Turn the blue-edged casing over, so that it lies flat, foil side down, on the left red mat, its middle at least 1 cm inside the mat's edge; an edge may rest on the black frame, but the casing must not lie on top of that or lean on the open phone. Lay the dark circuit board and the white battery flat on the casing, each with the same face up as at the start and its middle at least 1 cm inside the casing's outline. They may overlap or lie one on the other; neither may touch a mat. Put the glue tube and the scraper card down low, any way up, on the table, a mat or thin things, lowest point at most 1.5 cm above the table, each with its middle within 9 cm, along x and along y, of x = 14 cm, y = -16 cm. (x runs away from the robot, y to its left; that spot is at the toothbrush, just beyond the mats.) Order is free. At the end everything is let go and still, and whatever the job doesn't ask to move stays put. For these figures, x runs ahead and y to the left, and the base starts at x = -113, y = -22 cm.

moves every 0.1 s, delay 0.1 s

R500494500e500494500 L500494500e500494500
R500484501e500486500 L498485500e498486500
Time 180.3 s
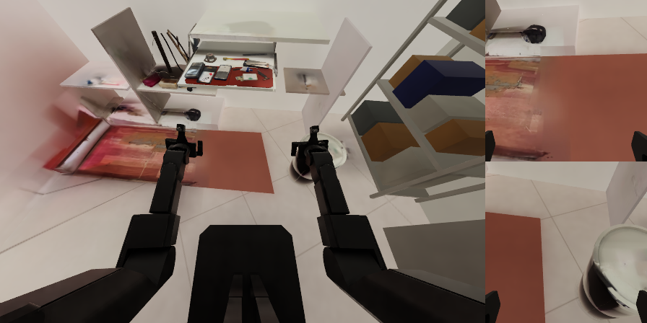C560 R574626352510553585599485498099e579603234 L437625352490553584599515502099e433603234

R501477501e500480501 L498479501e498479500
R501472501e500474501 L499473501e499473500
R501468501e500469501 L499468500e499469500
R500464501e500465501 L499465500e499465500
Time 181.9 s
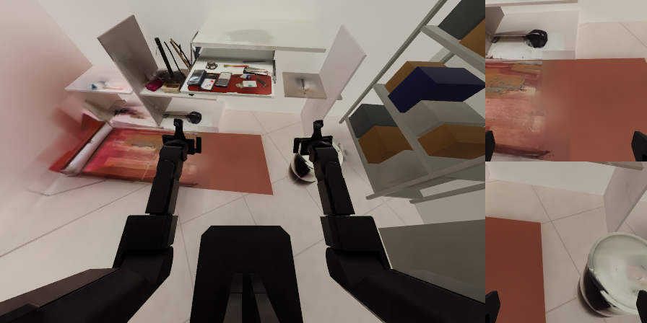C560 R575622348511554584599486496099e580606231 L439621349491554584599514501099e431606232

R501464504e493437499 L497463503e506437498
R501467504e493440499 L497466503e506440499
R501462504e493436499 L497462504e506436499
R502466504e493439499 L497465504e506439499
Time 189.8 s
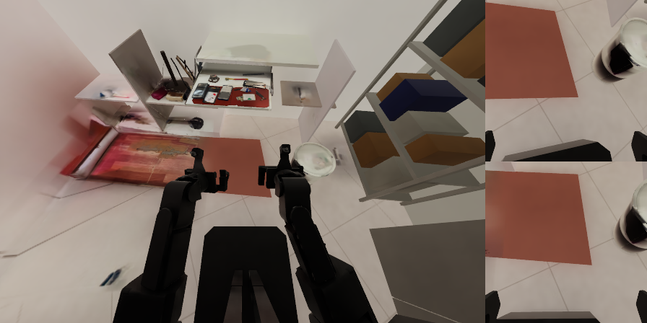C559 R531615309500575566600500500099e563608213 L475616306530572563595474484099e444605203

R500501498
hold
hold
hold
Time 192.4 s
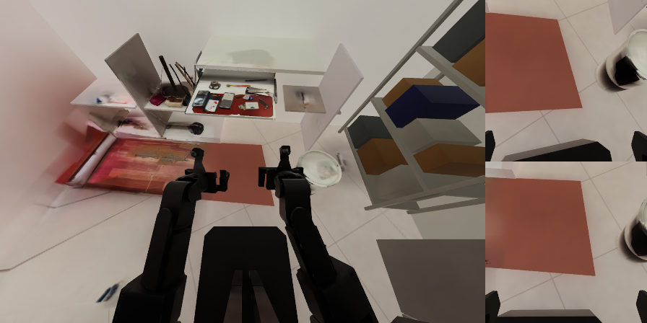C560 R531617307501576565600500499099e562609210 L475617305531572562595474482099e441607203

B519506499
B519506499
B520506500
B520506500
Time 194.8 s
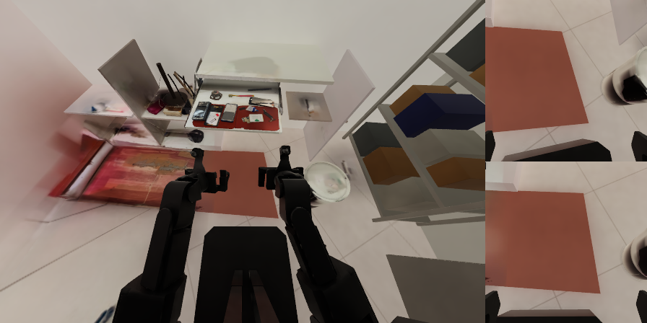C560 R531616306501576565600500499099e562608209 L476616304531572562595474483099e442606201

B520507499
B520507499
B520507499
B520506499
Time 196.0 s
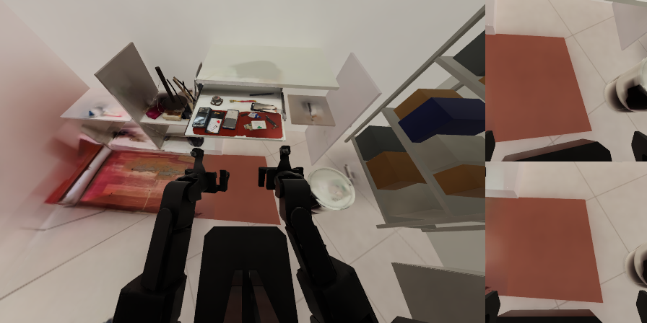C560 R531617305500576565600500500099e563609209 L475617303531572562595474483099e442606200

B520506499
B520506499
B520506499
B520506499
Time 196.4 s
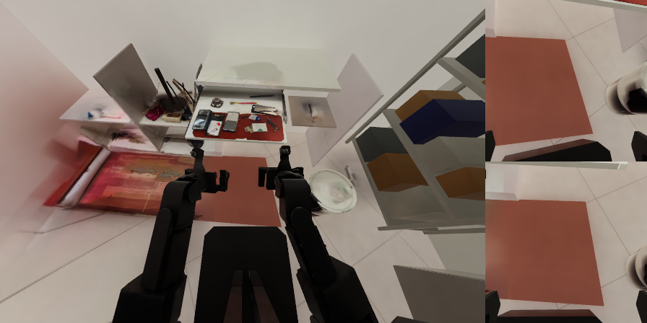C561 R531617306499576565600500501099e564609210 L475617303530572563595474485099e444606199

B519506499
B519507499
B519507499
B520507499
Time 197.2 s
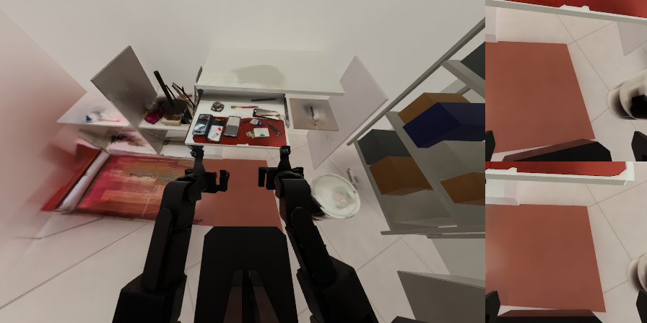C560 R533617306501576565600500500099e564609209 L477617304531572562595474483099e444606201

B520506499
B520506499
B519506499
B519506499
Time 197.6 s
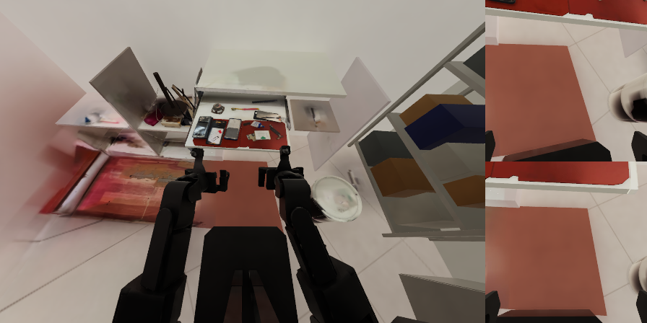C561 R528615303502576565600500497099e558607206 L473615302532572562595474481099e437605200

B519506499
B520506499
B520506499
B520506499
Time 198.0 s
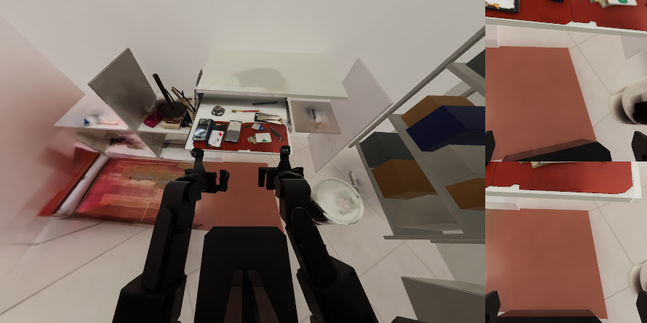C560 R532617307501576565600500499099e564609211 L477617305531572562595474483099e443606203

B520506499
B520506499
B519506499
B519507500
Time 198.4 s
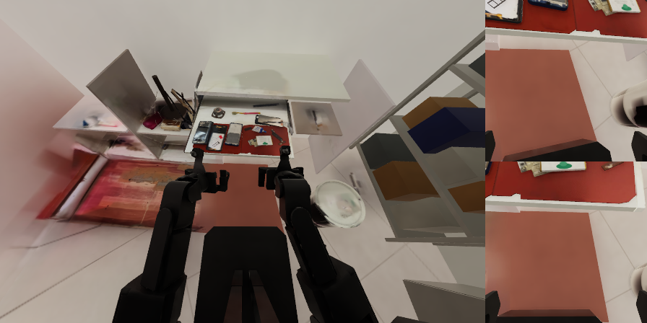C560 R533616306500576565600500500099e565608209 L477616303530572563595474484099e445605200

B519507500
B520507499
B520506499
B520506499
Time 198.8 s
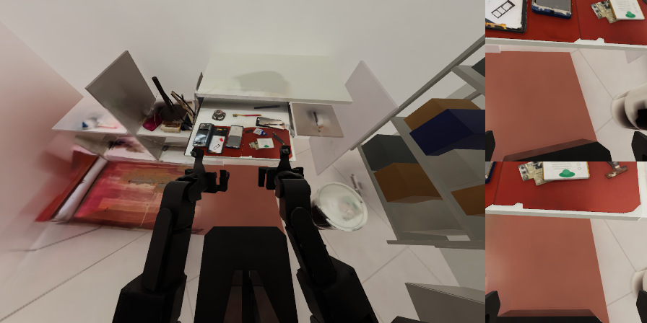C560 R534617308501576565600500499099e565609211 L478617306531572562595474483099e444606203

B520506499
B520506499
B520506499
B520506499
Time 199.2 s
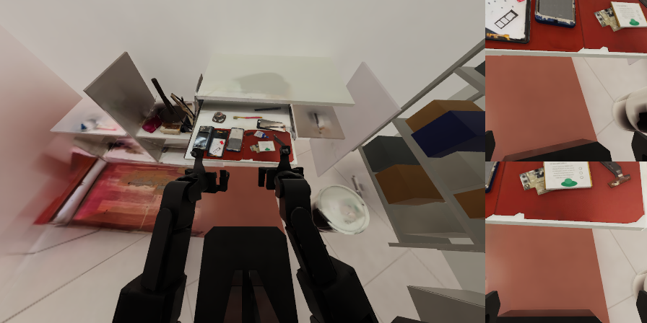C560 R531615308501576565600500499099e563607211 L476616306531572562595474483099e442605203

B519506499
B519506499
B519506499
B519506499
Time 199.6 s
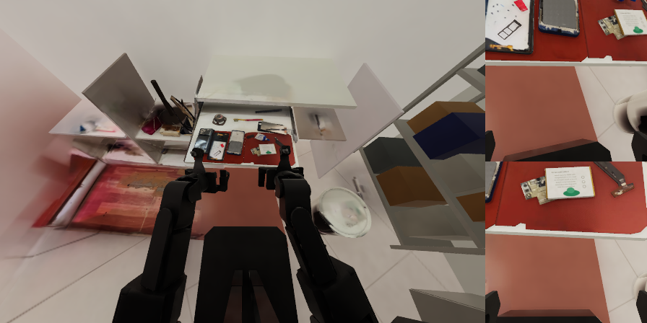C560 R527616304500576565600500501099e560608208 L471616301530572563595474484099e439606198

B520506500
B520506500
B520506499
B520506499
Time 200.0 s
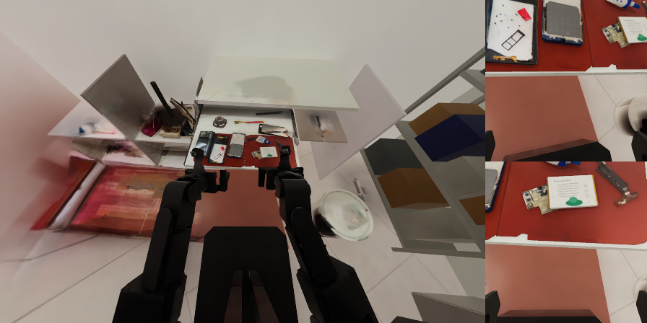C560 R530618303500576565600500500099e562610207 L474618301531572562595474483099e441608198

B520506499
B520506499
B519507499
B519507499
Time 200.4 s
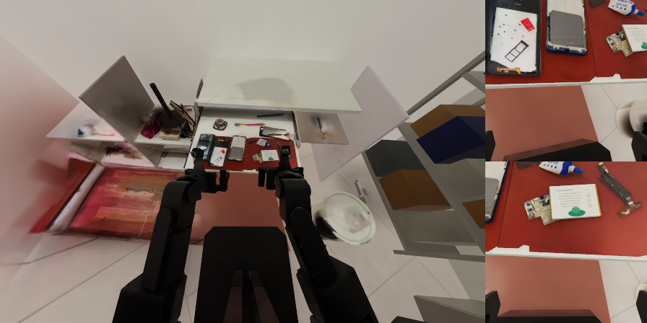C560 R530611308500576565600500500099e562602211 L474611306531572562595474483099e441600203

B519507499
B520506499
B520506499
B520506499
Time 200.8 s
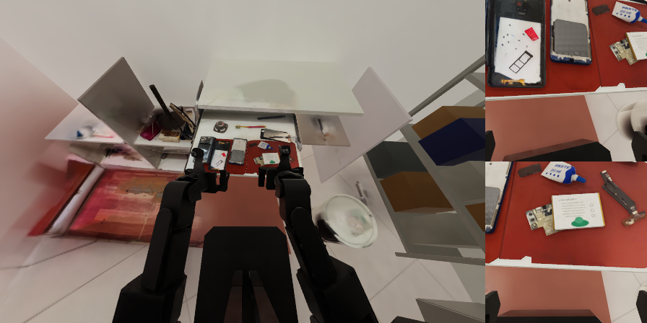C560 R529616307500576565600500500099e561608210 L473616304531572562595474483099e440606201

B520506499
B520506499
B520506499
B520506500
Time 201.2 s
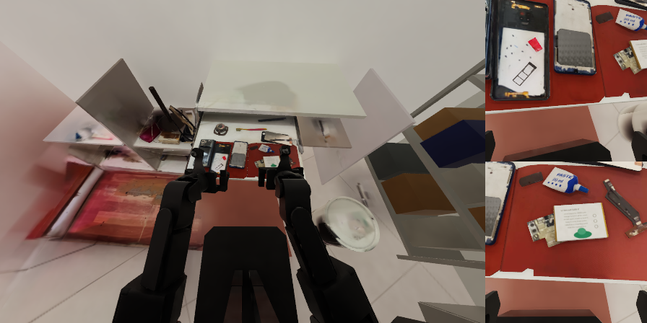C559 R532617310500576565600500500099e564609214 L476617307530572563595474484099e444606204

B519506500
B519506499
B519506499
B519506499
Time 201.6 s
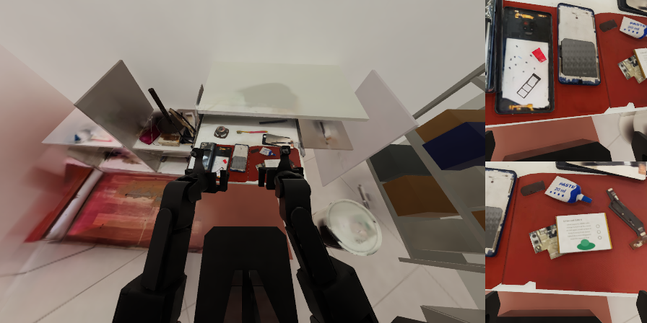C560 R529615309501576565600500499099e560607212 L473615307531572562595474483099e440604204

B520506499
B520506499
B520506499
B520506499
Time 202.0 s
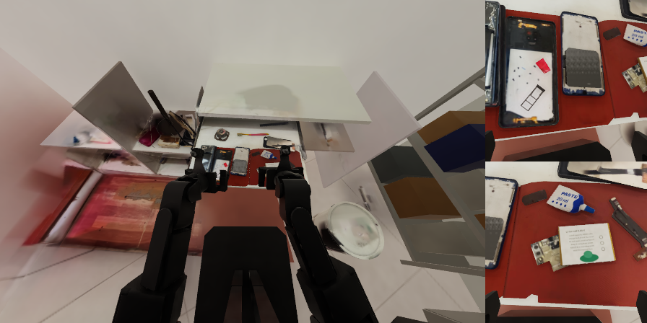C560 R535616305501576565600500499099e566608209 L479616304531572562595474482099e445606201

B520506499
B520507499
B519507499
B519507499
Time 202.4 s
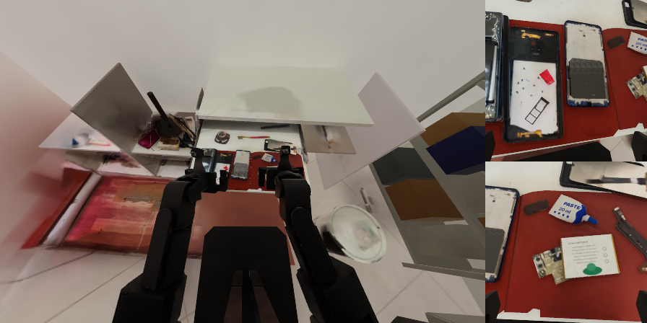C560 R530616308501576565600500499099e561608211 L474616306531572562595474483099e441605203

B519506499
B520506499
B520506500
B520506500
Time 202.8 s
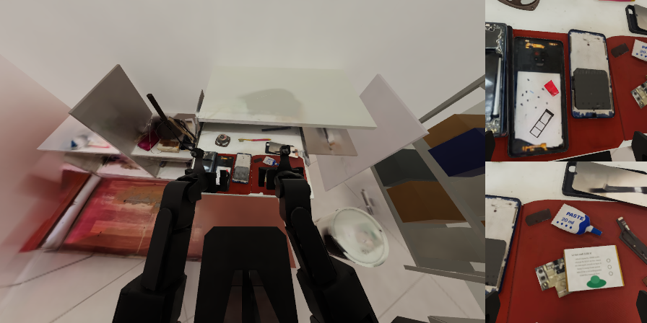C560 R531614306500576565600500500099e563605209 L476614304531572562595474483099e443603201

B520506499
B520506499
B520506499
B515505499
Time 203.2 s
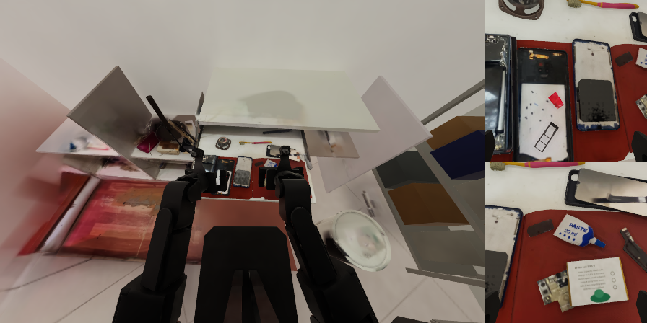C560 R535616309501576565600500499099e566608212 L479616307531572562595474483099e445605204

B510504500
B505503500
hold
hold
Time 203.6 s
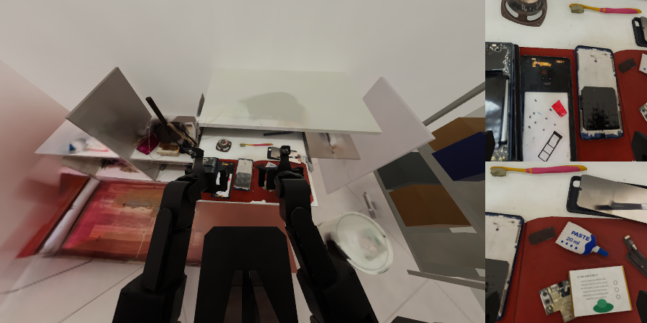C560 R536616307500576565600500500099e568608211 L481616305531572562595474484099e448606202

hold
R490508506497501501494 L496500503498500496500
R479517512494502501494 L492499505496499491500
R473521517493502501500 L485500509496498492500
R470521519493502501500e481503532 L485501511496498492500
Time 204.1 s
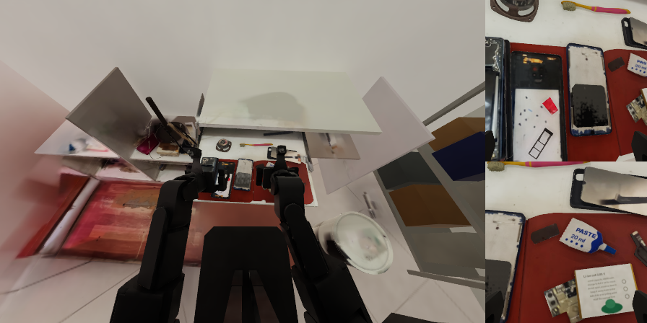C560 R533620309501579562600501498093e565609213 L481615304538570560592464484099e447606202

R472523517493503500500e486501534 L486504510495499491500
R472522517493501499500 L486505509495499491500
R471523516492501499494 L484505510495498492500
R470522516493502500494 L486504509495498491500
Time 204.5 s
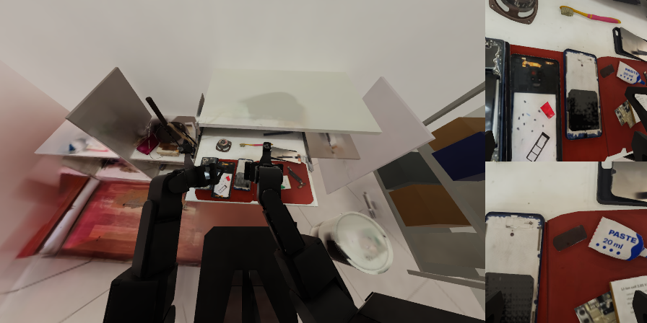C560 R523628315503584554600501493092e558609224 L477615307548567556586450486099e443606205

R474521516493502500500e490497534 L486504509495498492500e486498509
R484514510495501500500e504497530 L489505507496499496500e485497507
R489511511498498497500 L490505506497500497500
R491512508497500498500 L495503505497499495500
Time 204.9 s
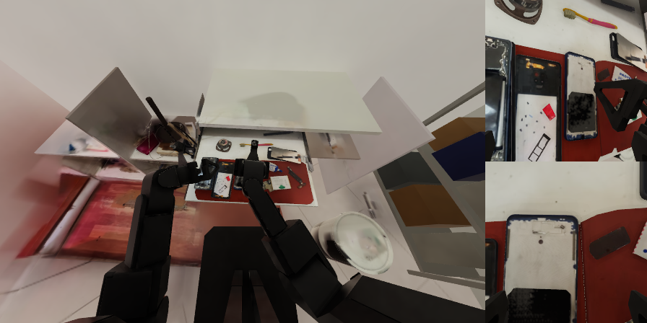C560 R515634320503588548599502490087e553609234 L474615309555565553580441489099e439605208

R487513507496501499500 L492504506497498496500
R485507508497501501500e501495525 L493503505498499496500e488497505
R488505508e507496526 L493503505498499497500e486496505
R496504510500498497500 L493505503
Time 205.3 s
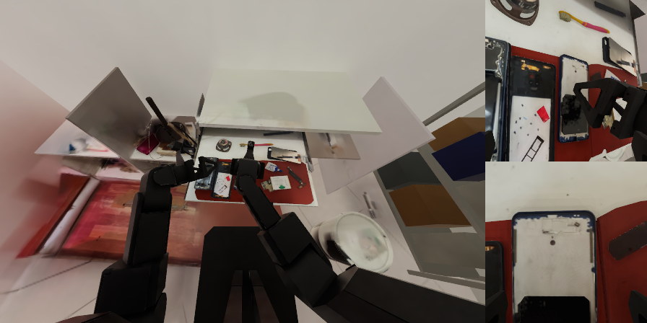C560 R510638321503590544599503487087e551608239 L472615310558562553576436492099e438605209

R498506505498500498500 L500503503498500498500
R495507503 L500503503498500497500
R493504506498501500500e504495520 L498503504498500497500e491497505
R492502506e506494522 L497503504e489497505
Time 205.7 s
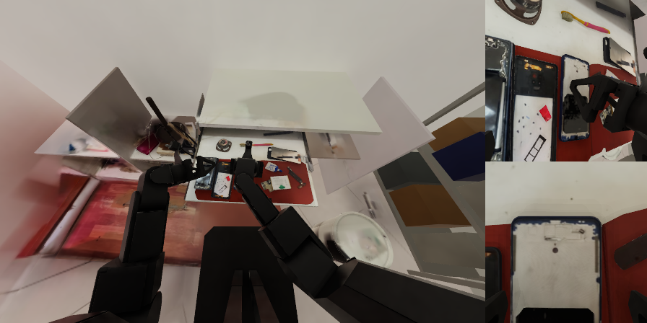C560 R509641322504591541599502487087e553607243 L471615311560561552574434493099e435604210

R498498509501497497500 L497504503
R504501504 L501503502
R503503501 L502503502
R501501501 L501503502
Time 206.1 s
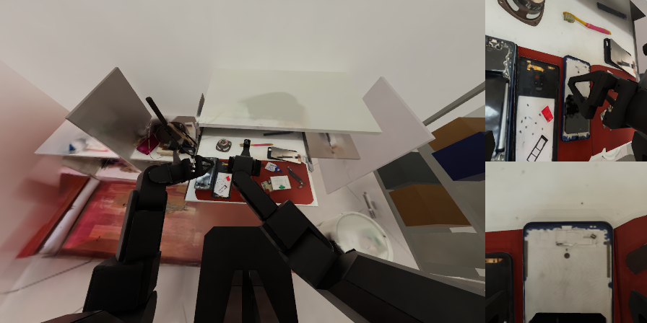C560 R508640324504591542599502487087e554606248 L470615311559562552575434493099e432604210

L501503502
R501500502 L501502501
R501499502
hold
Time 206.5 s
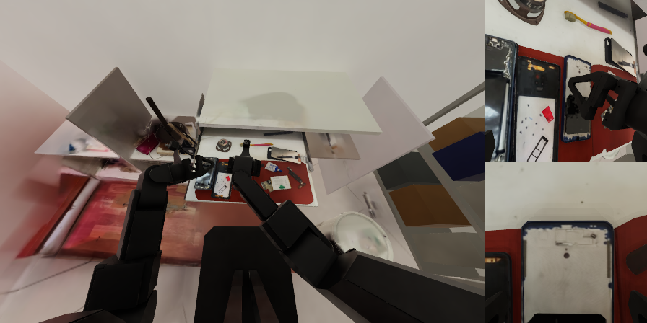C560 R508641324505591541599501487087e554606248 L470616311560562551574433494099e432604211

hold
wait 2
R501504501
R502507501
R503508501
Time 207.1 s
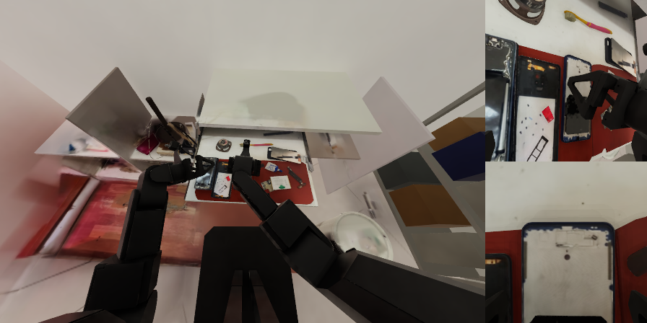C560 R508641324504591541599501488087e554606249 L470616311560562551574433494099e432604211

R503507500e508498508
R502507500e509497509
R503505503
R499505500
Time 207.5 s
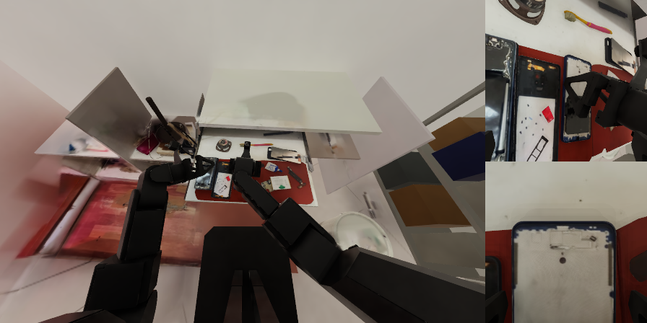C560 R509644324505591541599501488087e556605251 L470616311560562551574433494099e432604211

R498505498
R497503498e503498505
R498502497e503498505
R500499501
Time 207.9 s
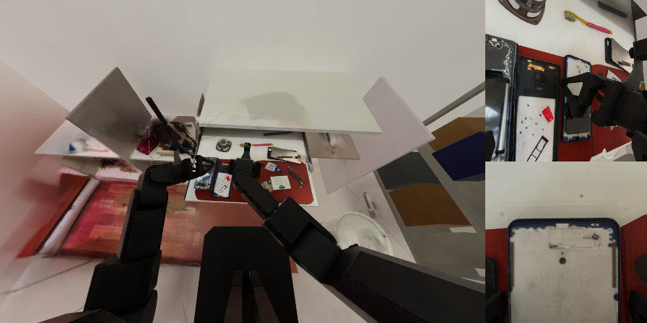C560 R508646324504591541599501487087e557605252 L470616311560562551574433494099e432604211

hold
hold
hold
R499499500500500500460
R499499500500500500460
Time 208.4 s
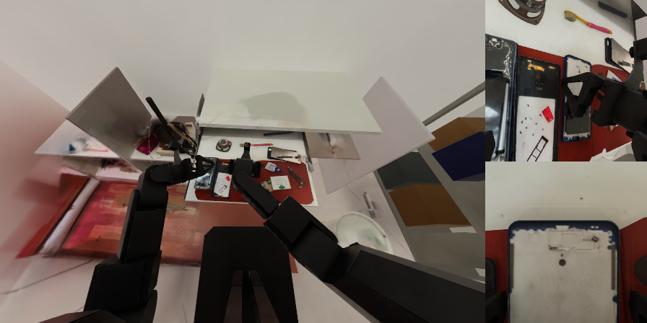C560 R508646324505591541599500488082e558605252 L470616311560562551574433494099e432604211

R499499500500500500460
R499499500500500500460
R499499500500500500460
hold
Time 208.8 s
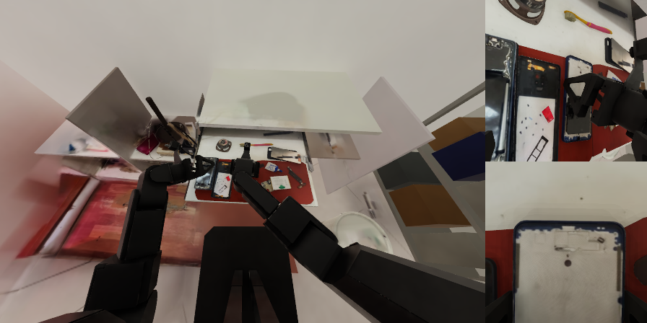C560 R508646324505591541599500488076e558605253 L470616311560562551574433494099e432604211

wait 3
R500493500 L503499501500500498500
R500487500 L506499502500500496500
R499479502502500505490 L509500503499501493500
R499473505503499510490 L513501503498501491500
R501474505504499516490e521500499 L514502504498500490500
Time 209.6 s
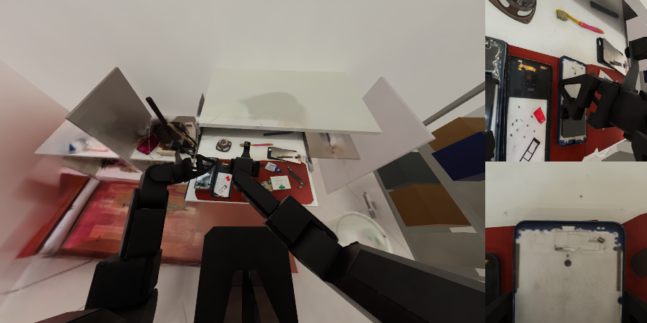C560 R508643324503592539599502488076e559605253 L472616312564558550570429493099e433604212

R504479506504500519490e524501493 L516502504498500490500e507502503
R508480506504500519490 L514503504498500491500e506501503
R505481504503501521490 L515502503498501491500
R504485498503500521490 L515502504498500490500
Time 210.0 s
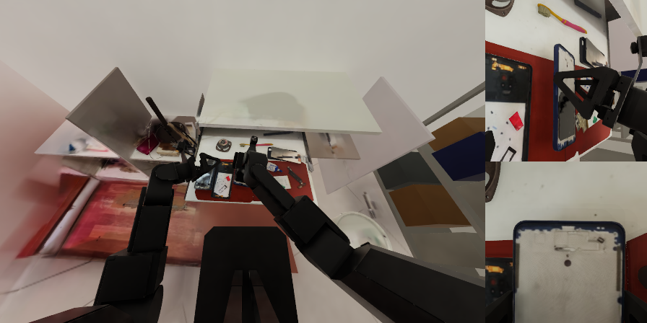C560 R507637327478588542596528491076e566605251 L478616314572550548559420494099e435605213

R506489496502500520490 L516501504499500489500
R509488498501501520490 L515501504498500490500
R509486500502501520490 L514502504498500490500
R509485501503501519490 L515501504499500490500
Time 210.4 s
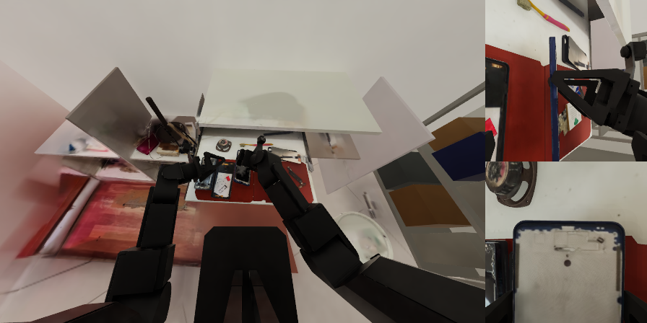C560 R506633327452577542583555493076e569607244 L484616315579540546547412495099e440606215

R509488499501501519490 L514503504498500490500
R509489499501501519490 L515502504497500490500
R510490500502501518490e510500485 L514502505498500490500
R510494498501501518490e510500486 L515500504499500490500
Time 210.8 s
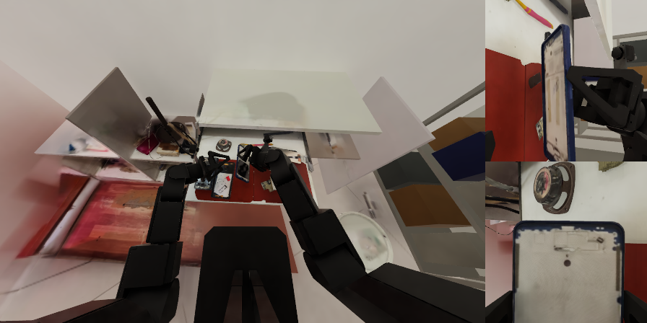C560 R506626329431558543563577496076e572608239 L489617316584530545535406496099e444607216

R511498498500500517490 L515503504497500490500
R510500498498500518490 L515501504498500490500
R509501498498500518490 L515501505498500490500
R509500498499501518490 L515501504498501490500e506500506
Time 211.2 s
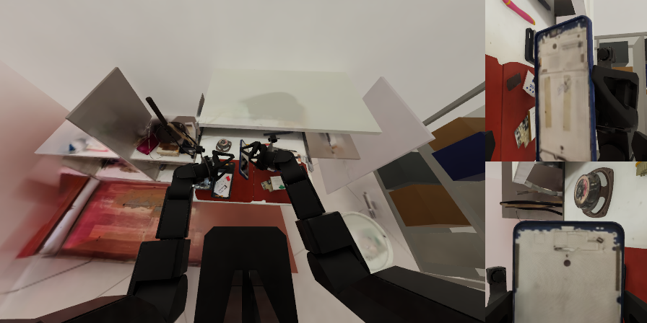C560 R507620330417536543539592500076e574608236 L495617318588519544522402498099e448608218

R507501497498501518490 L515502504498501490500e504500506
R505500497498500519490 L516504502498501491500
R503498498499500519490 L515504503497501491500
R504501499498500515490 L519502502497501492500
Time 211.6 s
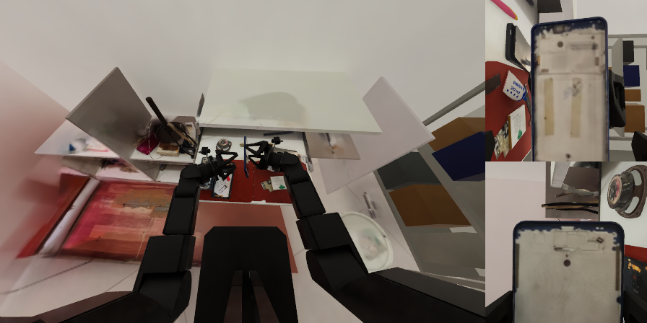C560 R509617331410511541513599501076e573608235 L500617319590507543508400500099e450609220

R503501499498500511490 L518500502499500494500
R502500500499501506490 L513499501500500496500e498499503
Re505499500 L511500500e493499503
R501497500e508498501 L511501497
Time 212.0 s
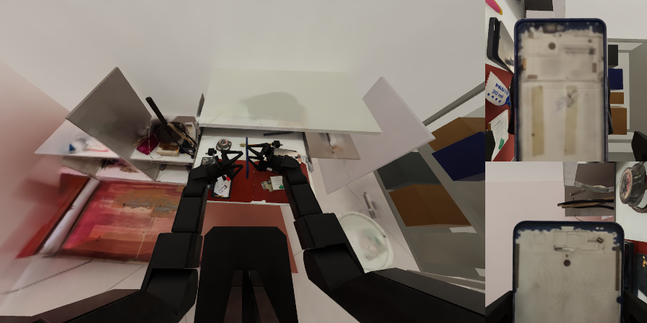C560 R510617330409500541500600499076e571608235 L507617320590500543499400501099e454609222

R501499498 L504502499
R503498500 L504501500
R502497500 L504501499e492499503
R502497501 L506501500e492499503
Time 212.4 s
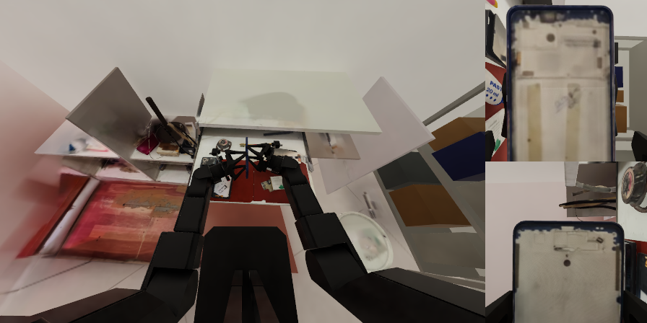C560 R509618330409500541499600499076e572608235 L510617320590500543499400501099e453609222

R502498500 L505502498
R502498500 L502502500
R501498500
Re505498501
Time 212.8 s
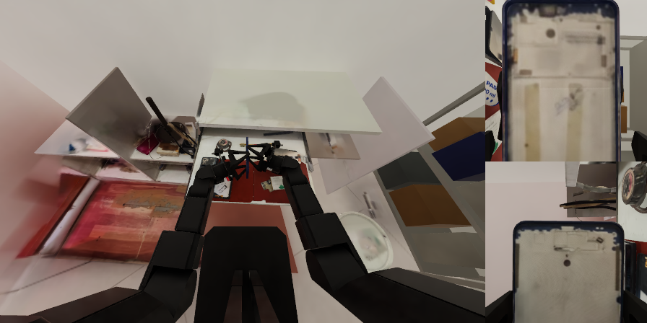C560 R510617330409500541499600499076e573608235 L512617320591500542499400501099e452609223

Re505499501
hold
R499498500
R498498500
